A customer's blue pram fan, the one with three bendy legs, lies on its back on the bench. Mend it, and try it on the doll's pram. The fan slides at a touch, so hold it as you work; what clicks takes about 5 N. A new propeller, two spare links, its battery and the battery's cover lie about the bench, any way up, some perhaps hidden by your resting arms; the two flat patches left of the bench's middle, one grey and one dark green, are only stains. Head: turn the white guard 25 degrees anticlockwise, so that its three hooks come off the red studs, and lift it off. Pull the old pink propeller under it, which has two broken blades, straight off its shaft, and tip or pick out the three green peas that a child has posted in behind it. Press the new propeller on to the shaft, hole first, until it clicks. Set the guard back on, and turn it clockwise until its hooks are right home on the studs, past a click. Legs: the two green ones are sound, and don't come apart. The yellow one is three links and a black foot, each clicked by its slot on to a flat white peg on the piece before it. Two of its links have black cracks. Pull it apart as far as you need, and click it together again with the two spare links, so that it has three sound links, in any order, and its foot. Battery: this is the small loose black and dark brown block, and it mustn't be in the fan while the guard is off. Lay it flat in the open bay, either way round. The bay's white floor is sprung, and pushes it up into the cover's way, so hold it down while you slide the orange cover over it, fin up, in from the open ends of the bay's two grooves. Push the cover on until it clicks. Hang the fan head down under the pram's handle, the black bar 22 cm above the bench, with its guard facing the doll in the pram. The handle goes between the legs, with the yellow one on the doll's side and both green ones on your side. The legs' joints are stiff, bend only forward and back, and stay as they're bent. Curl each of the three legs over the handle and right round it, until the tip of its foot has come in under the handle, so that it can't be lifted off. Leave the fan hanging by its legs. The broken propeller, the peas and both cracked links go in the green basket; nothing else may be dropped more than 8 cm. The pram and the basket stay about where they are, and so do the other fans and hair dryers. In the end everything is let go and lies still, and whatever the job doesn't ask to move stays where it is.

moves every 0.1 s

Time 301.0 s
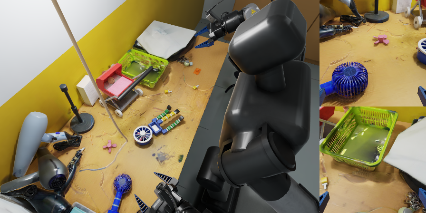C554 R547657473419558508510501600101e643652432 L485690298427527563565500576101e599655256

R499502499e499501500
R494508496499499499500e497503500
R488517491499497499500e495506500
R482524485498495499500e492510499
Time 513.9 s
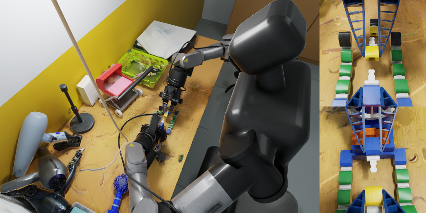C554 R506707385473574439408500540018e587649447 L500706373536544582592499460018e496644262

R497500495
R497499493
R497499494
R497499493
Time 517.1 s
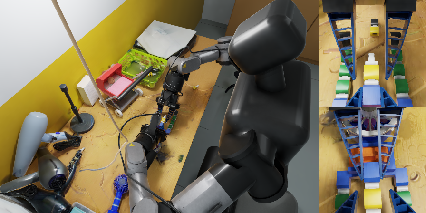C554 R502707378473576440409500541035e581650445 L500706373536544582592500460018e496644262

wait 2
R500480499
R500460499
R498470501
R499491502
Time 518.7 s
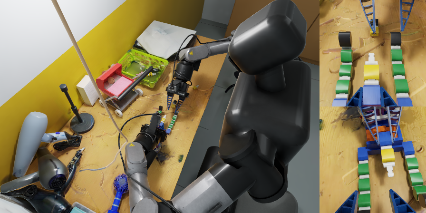C554 R516702392472567431412510546035e599644451 L500706373536544582592500460018e496644262

R538516550494511498500e552482507
R540514553496512499500e550476505
R541512556499513499500e547470502
R542511557502513499500e541465501
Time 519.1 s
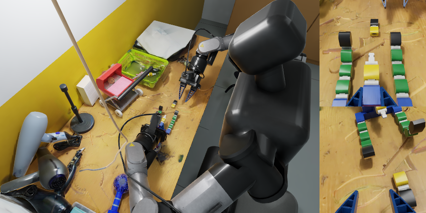C554 R532706412460563433420511558035e618633453 L500706373536544582592500460018e496644262

R541509556504512499500e534462499
R539507553506511498500e525461498
R535506550508510498500e517461498
R531504545509508498500e510464498
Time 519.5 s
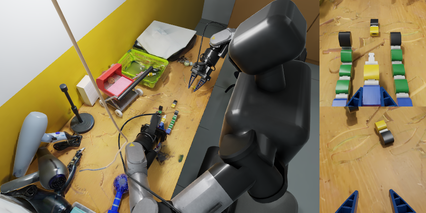C554 R545707432451568445429505570035e628618453 L500706373536544582592500460018e496644262

R527504539508506497500e504470498
R522503532507504497500e500476499
R516502524506502498500e499482499
R510502515504501499500e499490500
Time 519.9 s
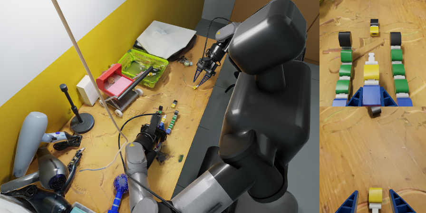C554 R553707442451573453431501573035e629609452 L500706373536544582592500460018e496644262

R504502508e499496500
R501501505
R500500504
R500500504
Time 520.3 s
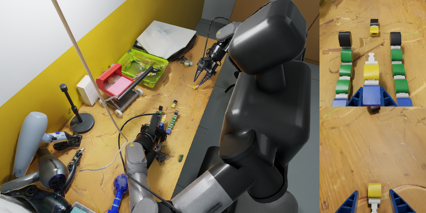C554 R553708443451574454432500573035e628608452 L500706373536544582592500460018e496644262

R500501503
R500501503
R500501503
R500500503
R500500503
R500501503
R501501503
R500500503
R501501503
R500501503
R500500503
R500500503
R501501503
R501501503
R500500503
R500500503
R500500503
R500500503
R500500503
R500500503
R500501502
R500501501
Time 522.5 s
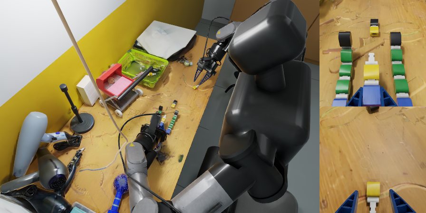C554 R553708444451574454432500573035e628608452 L500706373536544582592500460018e496644262

R500500501
hold
R499504500
R499507499500502500500
R498507498
R498507496
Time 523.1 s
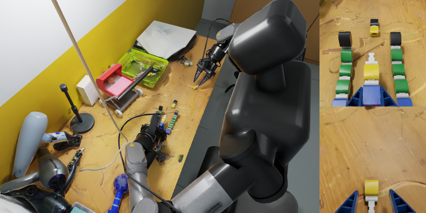C554 R553710444450574455433500574035e629610452 L500706373536544582592500460018e496644262

R497506495
R497505497500501500500
R498505498
R498505496
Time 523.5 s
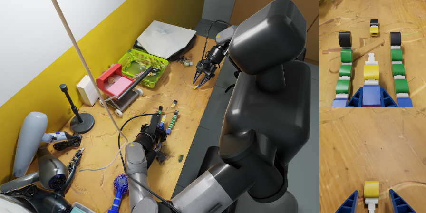C554 R552712443450575456434500575035e629613452 L500706373536544582592500460018e496644262

R498504496499501501500
R498504497
R499505497
R498505498
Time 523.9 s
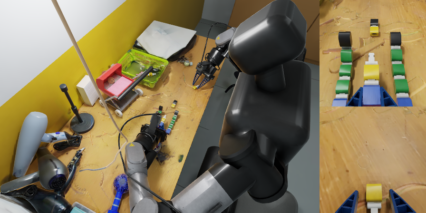C554 R552714442449574456434500576035e630615452 L500706373536544582592500460018e496644262

R498505499500501500500
R498504499
R499504498
R498504497500501500500
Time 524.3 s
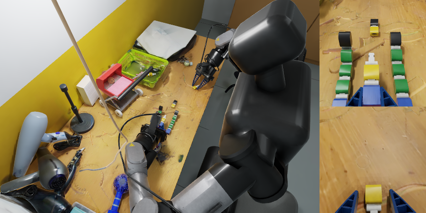C554 R552716442449574457435500576035e630616452 L500706373536544582592500460018e496644262

R498504498
R499502497500500501465
R499500497499500501465
R499500496499500500480
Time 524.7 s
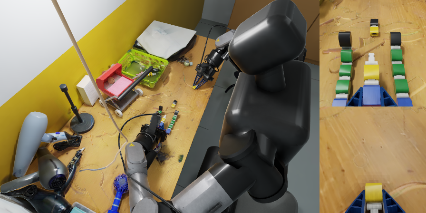C554 R551717442448574457436500577018e630617452 L500706373536544582592500460018e496644262

R499500497499500500483
R499500498500499500483
R499500498500499500483
R499500498
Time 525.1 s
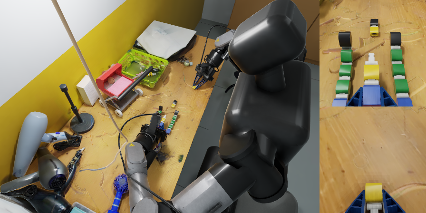C554 R551717442449574457436500577018e630616452 L500706373536544582592500460018e496644262

R500500498
R500500498
R500500498
R500500498
R500500498
R500500498
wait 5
R500478500
R500457500
R502456501
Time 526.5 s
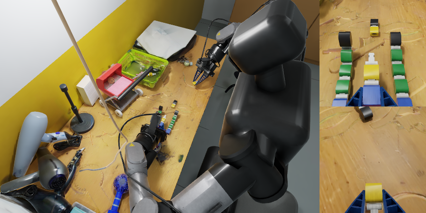C554 R550705442447573457436499577018e627604452 L500706373536544582592500460018e496644262

R505474500
R506471501
R503456500
R501448503
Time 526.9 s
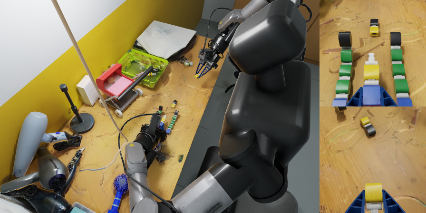C554 R551689441448574456436501577018e616583448 L500706373536544582592500460018e496644262

R500469502
R499491502
hold
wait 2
Re502501500
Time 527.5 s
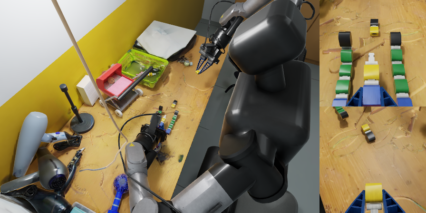C554 R551684442449574457436500577018e615577445 L500706373536544582592500460018e496644262

R500500501499501501490e507504502
R499502499497502502490e512511504
R497505499497502502490e516517506
R493507498496502503490e519523508
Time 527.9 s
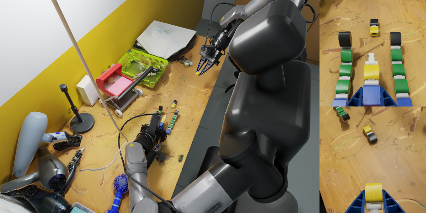C554 R551686440447571454437503578018e619583447 L500706373536544582592500460018e496644262

R489509494495501503490e518530510
R484513489494500503490e514536512
R478515483494498503490e508541513
R473518476494496503490e499544514
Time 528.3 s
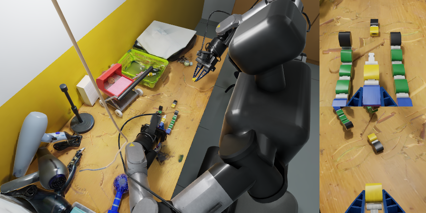C554 R545693433446566447436509576018e624597452 L500706373536544582592500460018e496644262

R466518470495493503490e489546514
R463519465496491501490e479545513
R460517461498489501490e469541511
R458515458500487502490e461535509
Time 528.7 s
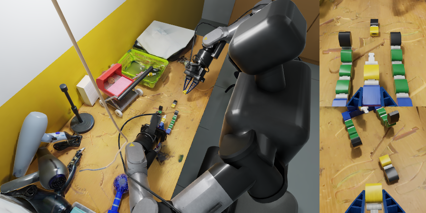C554 R532701417455563437425512565018e615615456 L500706373536544582592500460018e496644262

R459512458502486502490e455528505
R462510459505486501490e452520502
R464507462507487502490e452513498
R468505467508488502490e454508496
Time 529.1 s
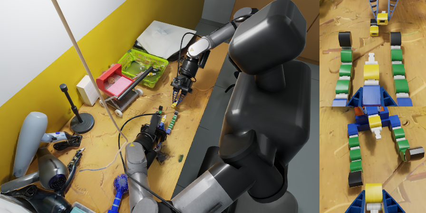C554 R518706400467567434414507550018e596623457 L500706373536544582592500460018e496644262

R473504473508489502490e459504494
R477502479507491502490e466500493
R483501486505494502490e475499494
R489501493503496502490e485498496
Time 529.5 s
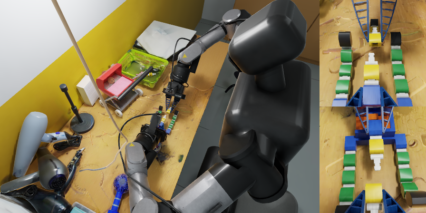C554 R510707392473572436408501540018e584623455 L500706373536544582592500460018e496644262

R495501500e494499498
R497501502
R498501503
R498500502
R498500502
R499500502
R499501502
R499501502
R499500502
R499500502
R499501502
R499501502
R499500502
R499500502
R499501502
R499501502
R499500502
R499500502
R499501502
R499501502
R499500502
R499500502
R499501502
R499501502
R499500502
R499500502
R497500500
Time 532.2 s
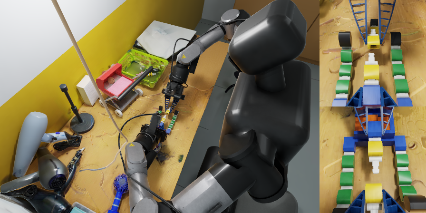C554 R509707391473572436408500539018e583623454 L500706373536544582592500460018e496644262

R496500499501499500490
R495500498501498500490
R494501498501498500490
R496501500
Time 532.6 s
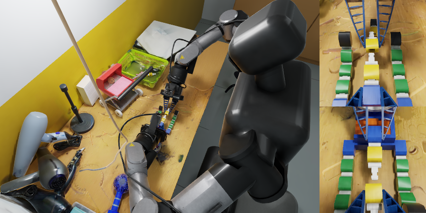C554 R508707390475573436407500536018e580624454 L500706373536544582592500460018e496644262

R498500502
R497500500
R496500497
R496501495
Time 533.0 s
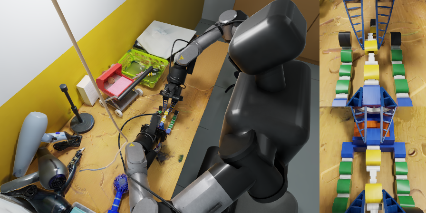C554 R507707389475573436407499536018e579624453 L500706373536544582592500460018e496644262

R497500495
R498500496
R498499495
R498499495
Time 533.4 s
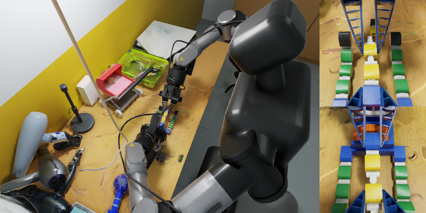C554 R506707387475573437407499537018e578623453 L500706373536544582592500460018e496644262

R498499495500501500490
R498499494
R498498493
R498497493500500500490
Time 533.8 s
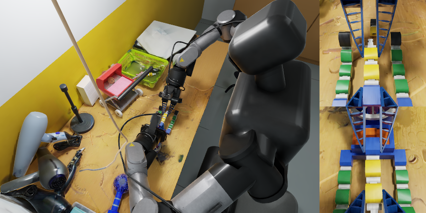C554 R506707386474573437407500538018e577623453 L500706373536544582592500460018e496644262

R498498496
R498498495
R498498493
R497497492
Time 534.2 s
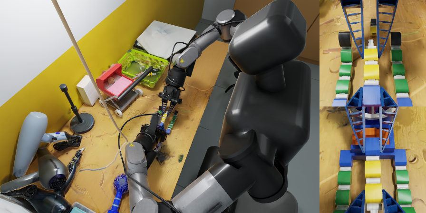C554 R506707385474574438408500538018e576622452 L500706373536544582592500460018e496644262

R497496491500500500490
R497496490
R497496490
R500500500500500500490 L502500501
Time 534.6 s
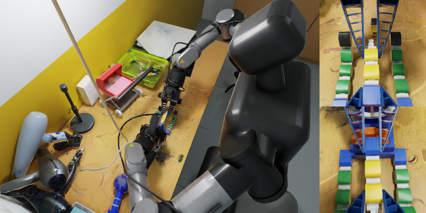C554 R505707385475575439408500539018e576622452 L500706373536545582592500460018e496643262

L502500501
L502500501
L502500501
L502500501
L502500501
L502500501
L502500501
L502500501
R500500499500500500514 L502500501
R500500499500500500513 L502500501
R500500500500500500510 L502500501
hold
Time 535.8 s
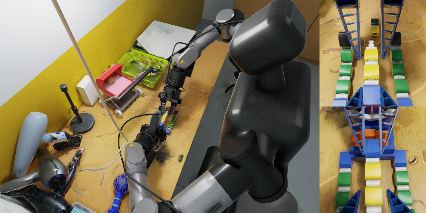C554 R505707385474575439408500539029e576621452 L500706373536544582592500460018e496644262

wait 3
R503491508
R506482515
R507484515499500501500
R508491511498500502500
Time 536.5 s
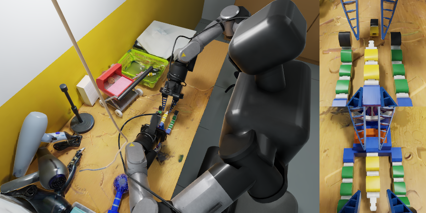C554 R508702389474574438408500538029e581619454 L500706373536544582592500460018e496644262

R511496510497501501500
R511496509497501500500
R512500508497501501500
R513503506496501502500
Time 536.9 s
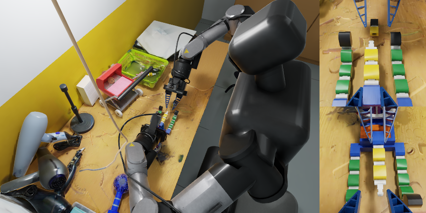C554 R512700392472570435408499539029e587619456 L500706373536544582592500460018e496644262

R514505506495501501500
R514504506495501501500
R513505507495501501500
R513505508495501502500
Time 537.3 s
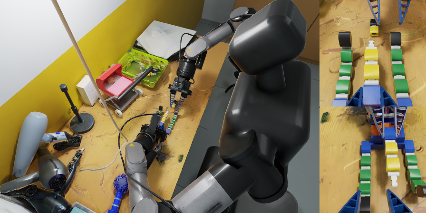C554 R518701393470564429408499538029e594622457 L500706373536544582592500460018e496644262

R508505508497502501500
R507508507498502500500
R507509507497501501500
R508511508497501501500
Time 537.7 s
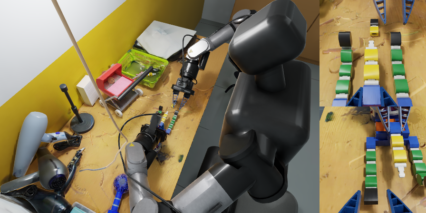C554 R521704395468560426408499539029e598625457 L500706373536544582592500460018e496644262

R505512506498502500500
R503512503498501500500
R501509502
R499508499
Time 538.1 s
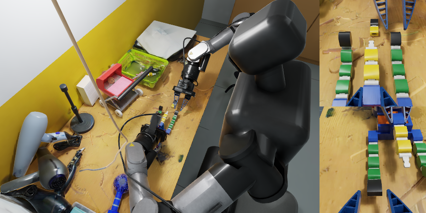C554 R522708395468558425408500539029e599628456 L500706373536544582592500460018e496644262

R497507497
R497507496
R498506497
R498504499
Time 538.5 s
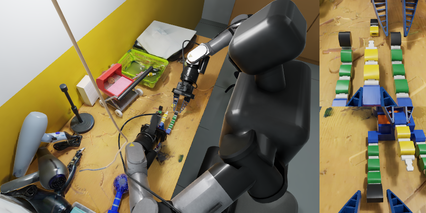C554 R521710393468558425408500540029e597630456 L500706373536544582592500460018e496644262

R498504499
R497505499
R497505499
R498504499
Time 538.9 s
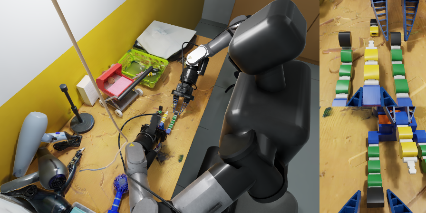C554 R521711392468558425408500540029e596631456 L500706373536544582592500460018e496644262

R498504499
R498504499
R497503499
R498503501500501500471
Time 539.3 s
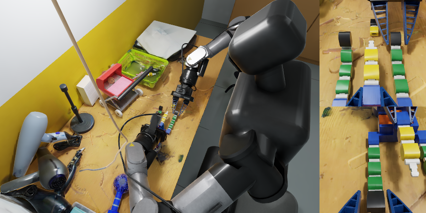C554 R520712391468558425408500540024e596632455 L500706373536544582592500460018e496644262

R498502502500501500471
R500502502500501499483
R500502502501500499483
R500502502501500500483
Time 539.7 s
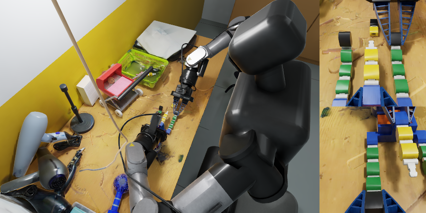C554 R520712391467558425408500540018e595631456 L500706373536544582592499460018e496644262

R500502502507500497490
R500502502514500494490
R500501501517499494490
R500501500517499494490
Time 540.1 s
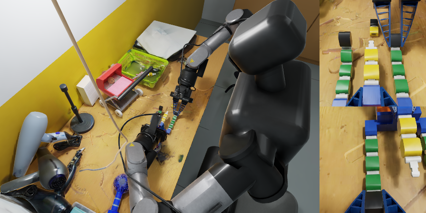C554 R520713391473574438409501541018e588622456 L500706373536544582592499460018e496644262

R500500500517499494490
R500500500517498494490
R500501500517498493490
R500501500517498493490e471489488
